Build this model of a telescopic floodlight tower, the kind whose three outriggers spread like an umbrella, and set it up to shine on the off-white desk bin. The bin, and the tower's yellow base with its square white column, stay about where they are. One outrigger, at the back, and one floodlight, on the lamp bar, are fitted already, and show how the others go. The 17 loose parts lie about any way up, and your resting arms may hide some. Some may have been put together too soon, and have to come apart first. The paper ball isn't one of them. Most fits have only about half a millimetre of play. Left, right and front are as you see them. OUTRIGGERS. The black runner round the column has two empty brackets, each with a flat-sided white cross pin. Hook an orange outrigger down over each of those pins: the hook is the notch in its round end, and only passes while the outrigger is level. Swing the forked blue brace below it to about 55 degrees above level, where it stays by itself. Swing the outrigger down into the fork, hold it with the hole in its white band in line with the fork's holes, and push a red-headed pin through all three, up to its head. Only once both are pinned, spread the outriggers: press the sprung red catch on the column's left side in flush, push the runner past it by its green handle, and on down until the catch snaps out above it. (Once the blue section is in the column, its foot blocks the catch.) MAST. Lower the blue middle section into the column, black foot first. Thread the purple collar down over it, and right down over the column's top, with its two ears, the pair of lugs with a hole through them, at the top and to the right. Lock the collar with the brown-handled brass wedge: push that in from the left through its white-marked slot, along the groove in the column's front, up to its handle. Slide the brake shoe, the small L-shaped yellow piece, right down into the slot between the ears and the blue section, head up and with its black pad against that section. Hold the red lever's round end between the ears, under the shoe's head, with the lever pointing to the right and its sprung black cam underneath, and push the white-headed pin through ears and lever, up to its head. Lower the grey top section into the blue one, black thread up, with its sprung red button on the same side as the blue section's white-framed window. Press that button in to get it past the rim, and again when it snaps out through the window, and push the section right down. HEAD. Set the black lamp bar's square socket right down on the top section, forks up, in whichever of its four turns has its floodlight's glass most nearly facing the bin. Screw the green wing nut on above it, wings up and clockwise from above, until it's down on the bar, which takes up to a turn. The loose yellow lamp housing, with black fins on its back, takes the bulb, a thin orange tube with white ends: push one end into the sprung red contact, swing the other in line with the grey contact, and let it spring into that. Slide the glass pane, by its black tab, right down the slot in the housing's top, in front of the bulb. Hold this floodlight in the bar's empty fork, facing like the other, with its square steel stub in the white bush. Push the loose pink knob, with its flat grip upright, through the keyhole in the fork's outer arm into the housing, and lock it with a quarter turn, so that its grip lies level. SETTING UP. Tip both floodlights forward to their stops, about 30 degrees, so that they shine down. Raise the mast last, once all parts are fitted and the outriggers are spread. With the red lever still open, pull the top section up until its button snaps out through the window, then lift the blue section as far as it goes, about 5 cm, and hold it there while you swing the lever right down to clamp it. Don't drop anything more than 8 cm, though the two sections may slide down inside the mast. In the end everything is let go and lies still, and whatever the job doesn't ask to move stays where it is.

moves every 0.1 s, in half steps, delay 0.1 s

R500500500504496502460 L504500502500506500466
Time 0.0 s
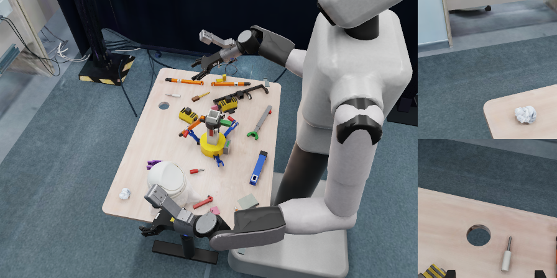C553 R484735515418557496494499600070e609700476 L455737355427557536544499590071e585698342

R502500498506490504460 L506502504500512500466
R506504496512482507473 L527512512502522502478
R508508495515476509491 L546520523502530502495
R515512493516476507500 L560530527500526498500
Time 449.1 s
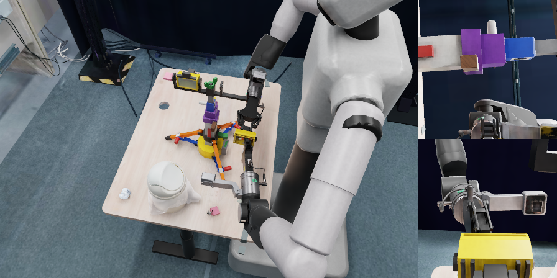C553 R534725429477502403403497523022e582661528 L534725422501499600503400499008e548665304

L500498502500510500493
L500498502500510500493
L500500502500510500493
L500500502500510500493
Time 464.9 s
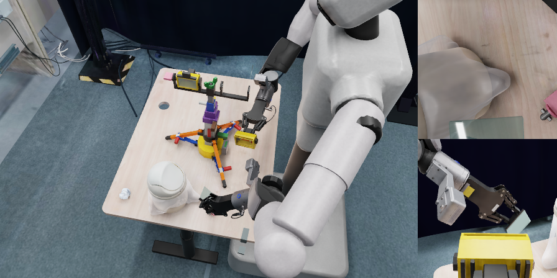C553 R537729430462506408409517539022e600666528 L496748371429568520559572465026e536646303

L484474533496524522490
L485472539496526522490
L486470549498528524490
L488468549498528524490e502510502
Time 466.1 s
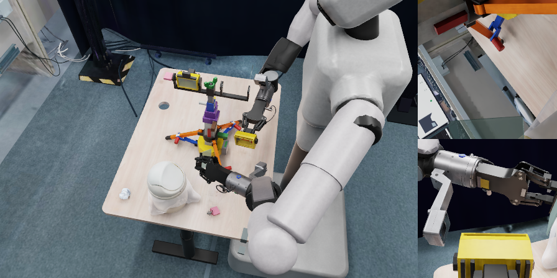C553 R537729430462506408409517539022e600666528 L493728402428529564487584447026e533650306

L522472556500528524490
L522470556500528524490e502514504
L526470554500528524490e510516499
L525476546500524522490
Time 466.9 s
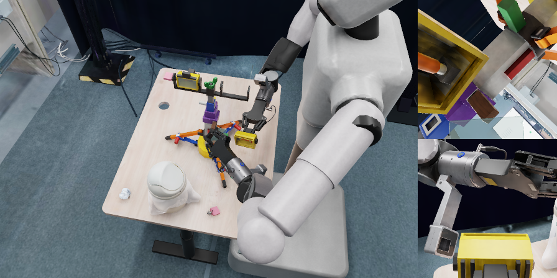C553 R537729430462506408409517539022e600666528 L504716424454507589438569463026e529652311

L530482534500524524490
L532482534498524526490
L532480532496524526490
L526484526496522524490e496498504
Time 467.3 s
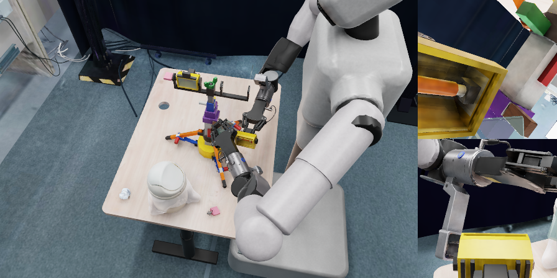C553 R537729430462506408409517539022e600666528 L510712430470501595421555474026e528653312

L517490515499514516490e504504498
L509492511499510514490
L515494511497514518490
L513492513497514518490
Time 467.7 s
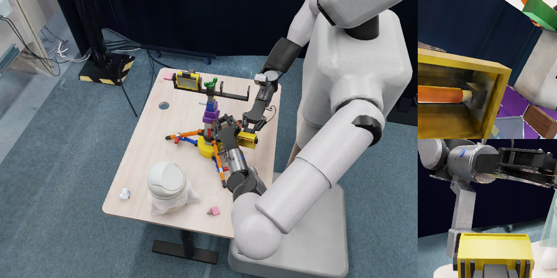C553 R537729430462506408409517539022e600666528 L514710433480499598411543483026e527653313

L510496507497508510490
L510496505497508512490
L514494507495512518490
L511494509495512518490
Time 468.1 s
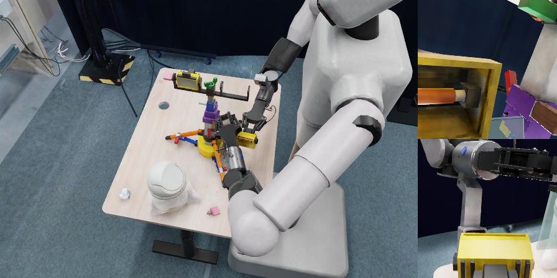C553 R537729430462506408409517539022e600666528 L515709434487500599407534488026e526651314

L508490507494514524490e500492496
L510490503494518530490e500488494
L498490500497508518490
L496496500
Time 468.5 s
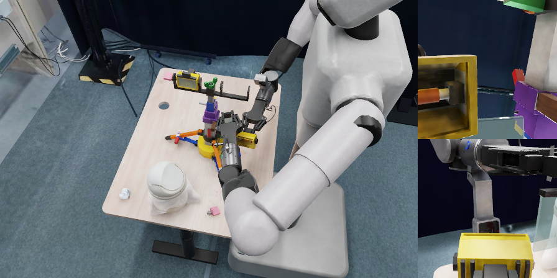C553 R537729430462506408409517539022e600666528 L517708435497502600402518497026e525649313

hold
hold
hold
hold
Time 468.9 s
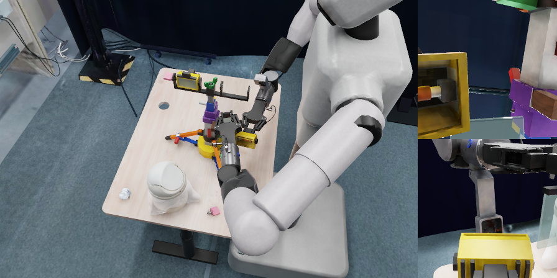C553 R537729430462506408409517539022e600666528 L517708435497503600401517497026e525648313

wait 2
L507500492502508500490
L515498485502514500490
L513498481502516500490
L514496479504516500490
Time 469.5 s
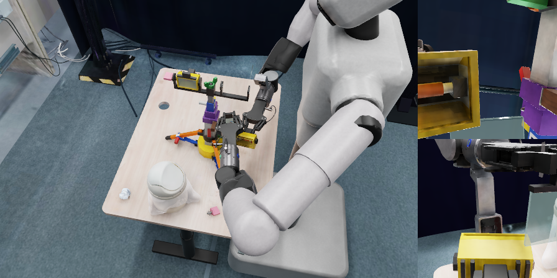C553 R537729430462506408409517539022e600666528 L520707433506501600402517506026e525648313

L512498479504516500490
L514500479504516500490
L514498479504516500490
L516498479504516500490
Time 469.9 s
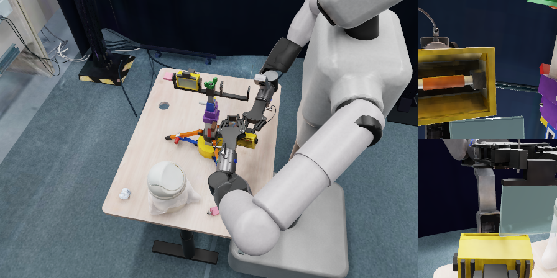C553 R537729430462506408409517539022e600666528 L523706429518498598403517518026e525647313

L515496481504516500490
L515498481502516500490
L509500489502510502490
L507500490502508502490
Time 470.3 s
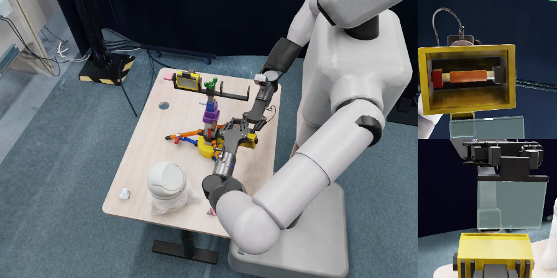C553 R537729430462506408409517539022e600666528 L526705425527496596405516528026e524647313

L511498489502510500490
L509498489502508500490
L504500494502506500490
L504504496
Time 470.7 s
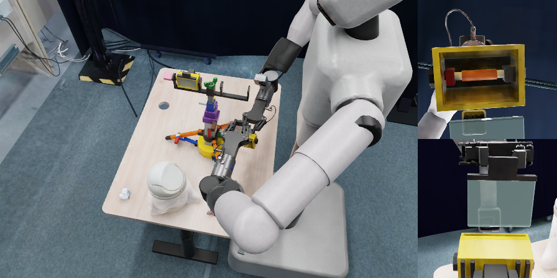C553 R537729430462506408409517539022e600666528 L528705423533495594407515533026e524647314

L506510494502504500490
L508512495
L504508498
hold
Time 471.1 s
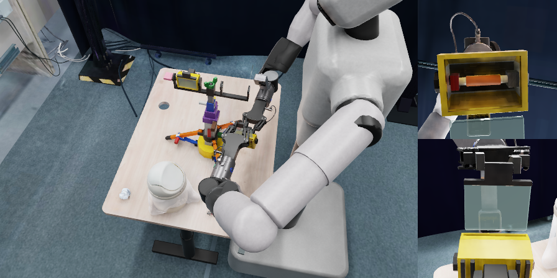C553 R537729430462506408409517539022e600666528 L529706423534494594407515535026e524648314

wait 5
L500504498500502500490
L500508496
L498508498
L500506500
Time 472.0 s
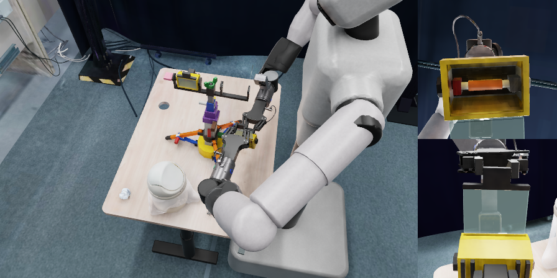C553 R537729430462506408409517539022e600666528 L529707422535494593408515536026e524649315

L502508500
L502512500
L502514500
L500500500
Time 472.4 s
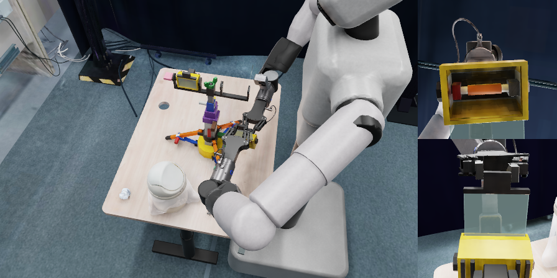C553 R537730430462507408409517539022e600666528 L529709422536494593408515536026e523650316

L500500500
R498496498
hold
hold
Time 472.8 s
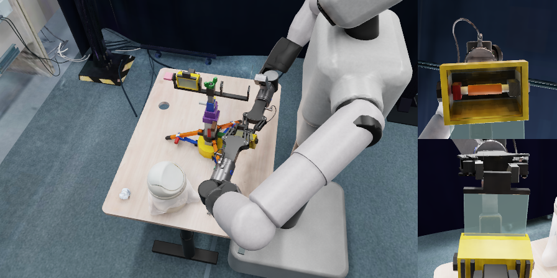C553 R537730430462507408409517539022e600666528 L529709422536494593408515536026e523650316

L500504498
L500504498
L500508498
L502510498
L500500500
L500500500
hold
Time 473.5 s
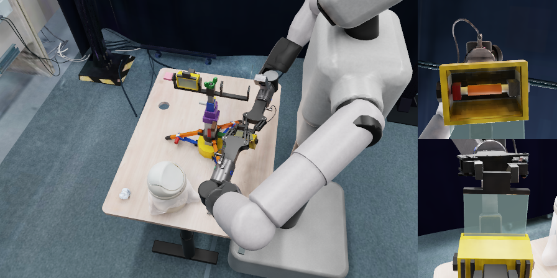C553 R537730430462507408409517539022e600666528 L529709422536494593408514536026e523650316

hold
hold
L500502498502502500490
L498502498
hold
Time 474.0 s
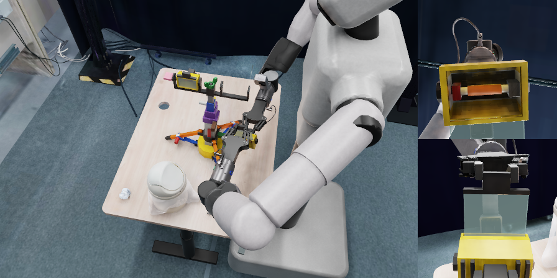C553 R537729430462505408409517539022e600666528 L529709422536493593408514537026e523650316

R502506502
R502508504
R502506504
R502506502
R502506502
R502506502
R502506502
R502506502
R502506502
R502504502
R502504502
hold
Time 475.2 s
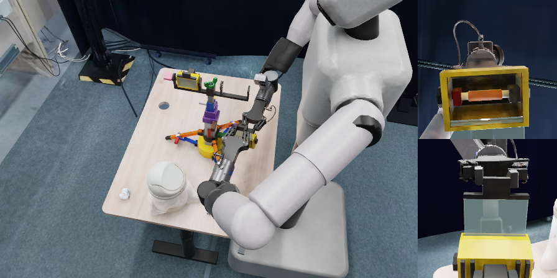C553 R537729430462506408409517539022e599666528 L529709422536493593408514537026e523651316

hold
L502504500498502500490
L502508500
L502512500
L504514498
L504514498
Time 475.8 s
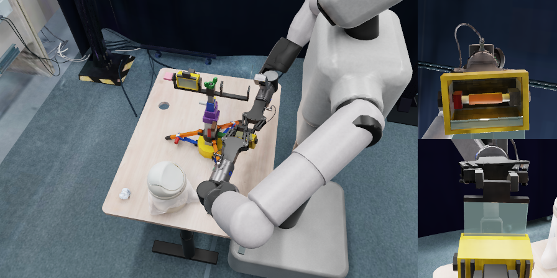C553 R537730430462506408409517539022e599666528 L529711422537493593409515538026e523652317

L504514498
L504516498e510516497
L504514498e510516495
L502514498
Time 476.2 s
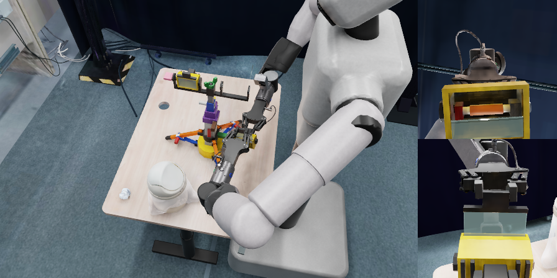C553 R537730430462506408409517539022e599666528 L530713422537493593409515538026e524654318

L502514498
L502514498
L504514498
L504516498
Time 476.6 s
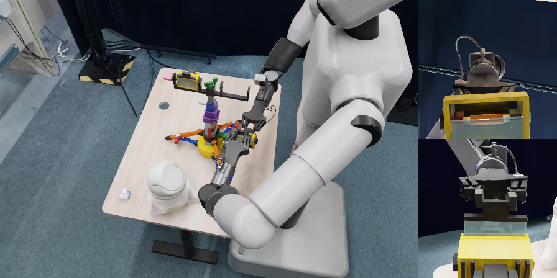C553 R537730430462506408409517539022e600666528 L530716422537493593409515538026e524656318

L502514498
L502514498e512516497
L502514498e512516495
L502512498
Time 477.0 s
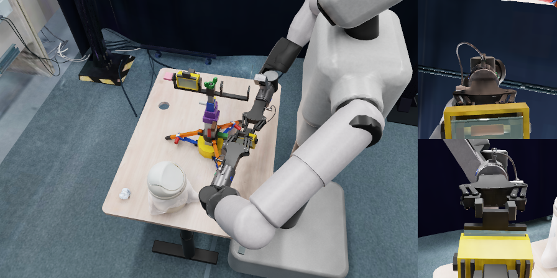C553 R537730430462506408409517539022e600666528 L531718422537493593409515538026e525658319

L502510498
L502508498
L502508498
L502506498
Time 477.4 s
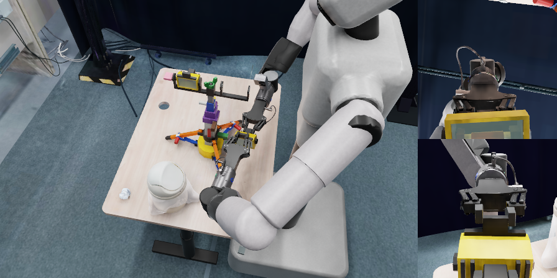C553 R537730430462506408409517539022e600666528 L531720422537493593409514538026e526659319

L502506498
L500504498
L500504498
L500504498
L500504498
L500504498
L500504498
L500504498500500500514
L500504498500500500510
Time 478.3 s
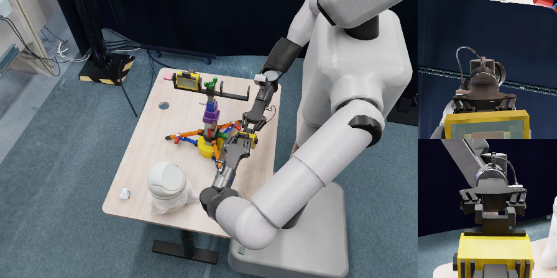C553 R537730430462506408409517539022e600666528 L531720422537493593409514538028e526660319

L500502498498500500507
hold
hold
hold
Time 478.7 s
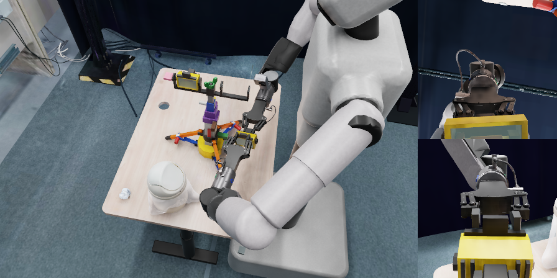C553 R537730430462506408409517539022e600666528 L531721422537494593409515538035e526660319

hold
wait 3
L493498483
L484498467502500500500
L477502456498496498500
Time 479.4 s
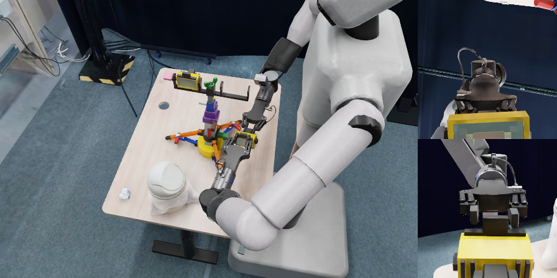C553 R537730430462506408409517539022e600666528 L530720418538493592409515538035e527659317

L475504454494492496500
L486506467487486487511
L495504486481480483511e525478458
L503500490479480480507
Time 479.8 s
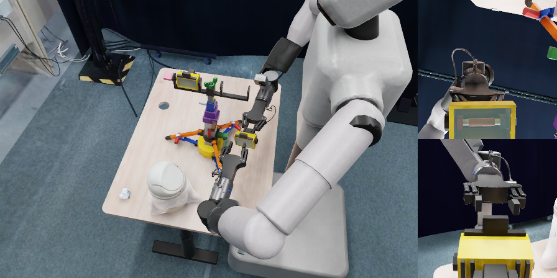C553 R537730430462506408409517539022e600666528 L527721412530498595407523529042e529656313

L499498488481480481500
L497502486481480481500
L497504484479480480500
L497504480479480480500
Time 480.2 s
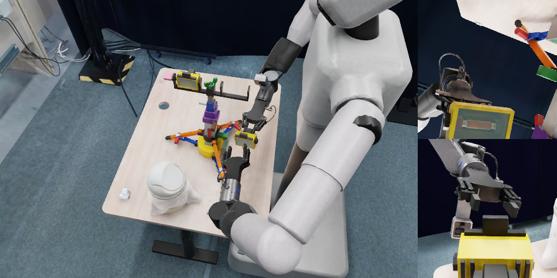C553 R537730430462506408409517539022e600666528 L526723410514512598409542508046e535649304

L498504478481478481500
L496508476479478480500
L496508474480480478500
L492508473481478481500
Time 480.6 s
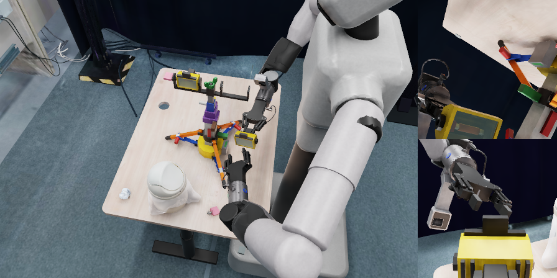C553 R537730430462506408409517539022e600666528 L525725404502526597417555487046e542643298

L492510473479478480500
L494512469479480480500
L490510469481480481500
L488514469479478480500
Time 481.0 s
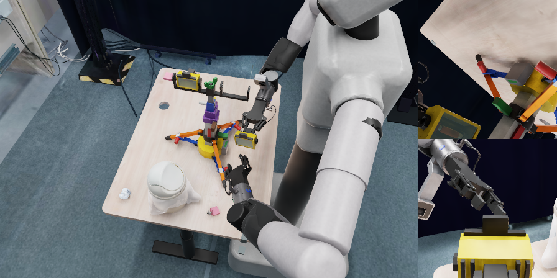C553 R537730430462506408409517539022e600666528 L523728398492541591430562465046e548638293

L488516469479478482500
L488516469481480481500
L488518467479480480500
L484518467479480482500
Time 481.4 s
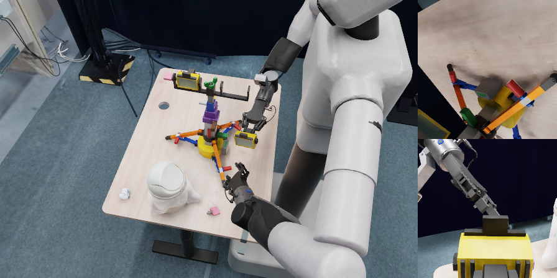C553 R537730430462506408409517539022e600666528 L521733391486557581446564445046e553635291

L482516471481478483500
L480520470479478482500
L480522470479480480500
L476522472481480481500
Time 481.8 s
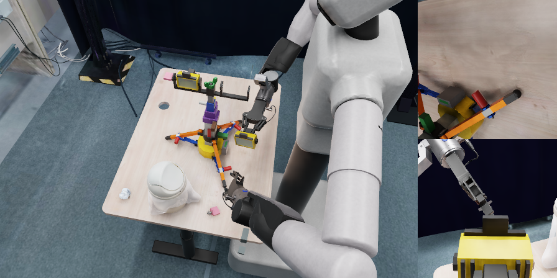C553 R537730430462506408409517539022e600666528 L518738384483571568466561428046e555633290

L474524472481480483500
L474526472479480482500
L472528474479480482500
L470530478479482482500
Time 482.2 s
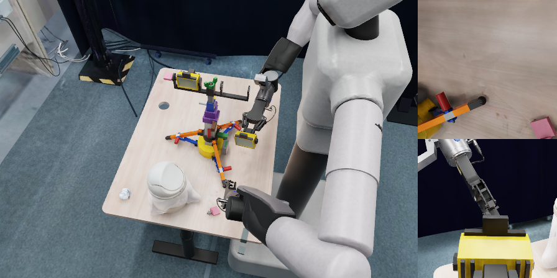C553 R537730430462506408409517539022e600666528 L515743378485582555484553417046e553634291

L468532478479482482500
L465532479479480482500e469522518
L465534481479480482500e466526520
L469538486481480481500
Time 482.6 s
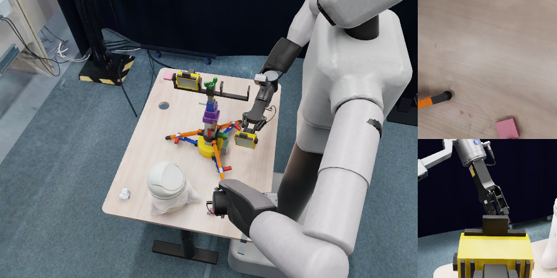C553 R537730430462506408409517539022e600666528 L508751372491592538507538408046e544638295

L467540488479480480500
L461542489479480482500
L456540493479480482500
L456540495481482485500
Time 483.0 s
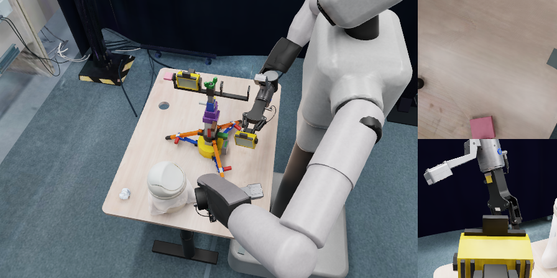C553 R537730430462506408409517539022e600666528 L502760369501597522526521406046e535643302

L460534501485484487500
L470530502487486489500
L476524502489490491500
L482520503490492493500
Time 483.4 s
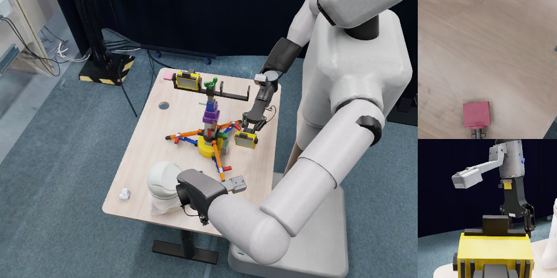C553 R537730430462506408409517539022e600666528 L496765369507599514535510407046e528647310

L484516505494494494500
L488514503496494496500
L488514501494494496500
L490514501494494496500
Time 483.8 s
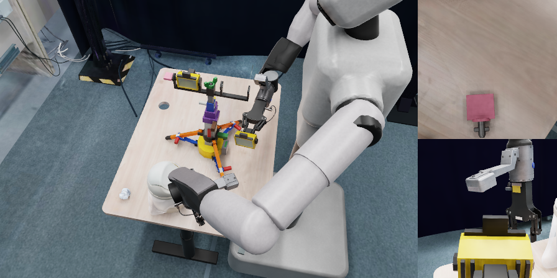C553 R537730430462506408409517539022e600666528 L493768369512599509540503409046e524649315

L488512505496496496500
L492510503496496496500
L496506504
hold
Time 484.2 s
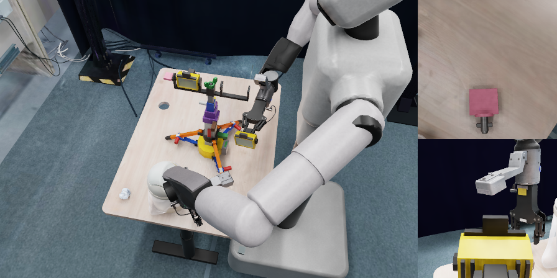C553 R537730430462506408409517539022e600666528 L491770369514599507542500409046e522651318

hold
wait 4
L517502509
L537504519
L560506529
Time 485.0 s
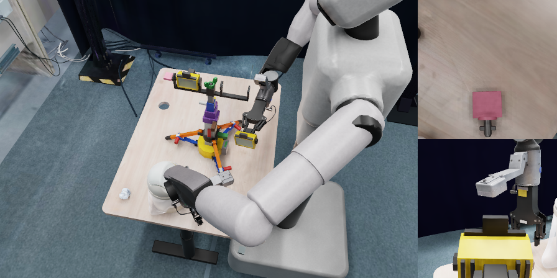C553 R537730430462506408409517539022e600666528 L494770372513599507543500410046e522652318

L564508527
L545506517
L537508513
L533510514
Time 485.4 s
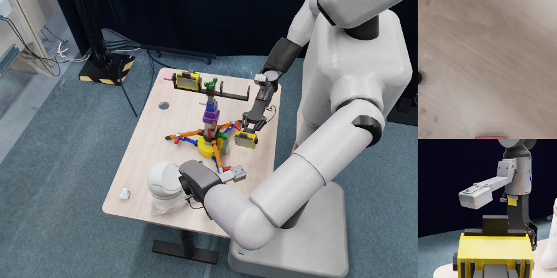C553 R537730430462506408409517539022e600666528 L503771376513599506543500410046e523653317

L539510517
L523504512
L516510507
L512516505
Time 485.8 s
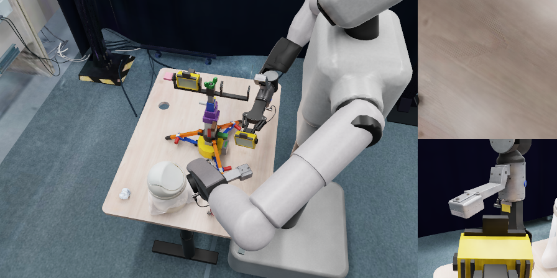C553 R537730430462506408409517539022e600666528 L508773378514599507543500410046e524654318

L512516505
L508510503
L504512500e506512498
L504516500e506514500
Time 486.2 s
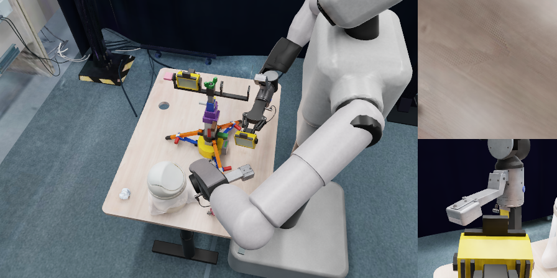C553 R537730430462506408409517539022e600666528 L509776379513599506543500410046e524656319

L504516500
L502512502
L500506502502500502485
L502502502502500502485
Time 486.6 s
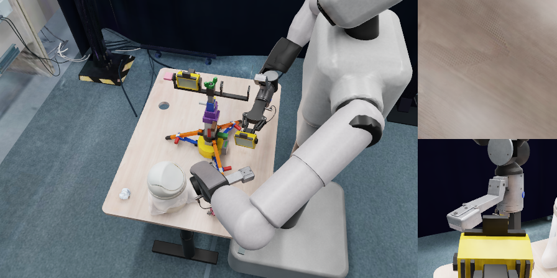C553 R537730430462506408409517539022e600666528 L510778378514599506543500410043e525657319

L502502502500500500477
L502500502500500500485
L502500502500500500489
L502500500500500500489
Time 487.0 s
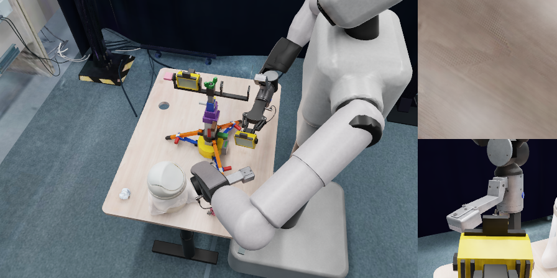C553 R537730430462506408409517539022e600666528 L510778379513599506543500410030e525658319

L502500500502500500489
hold
hold
hold
hold
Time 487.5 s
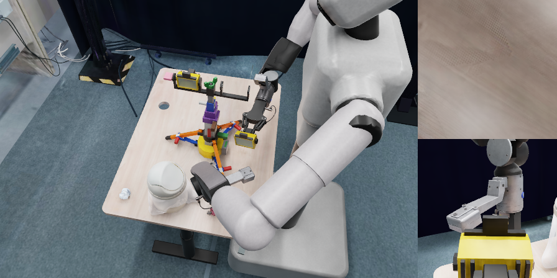C553 R537730430462506408409517539022e600665528 L510778379513599507543501410030e525657318

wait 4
R507488519500498504490 L500480500
R515478537499494508490 L500460500
R518468555501494508490 L496458502506504500490
R518464559502496506490 L494464506514508501490
R516462557502496506490 L494470504518506501490
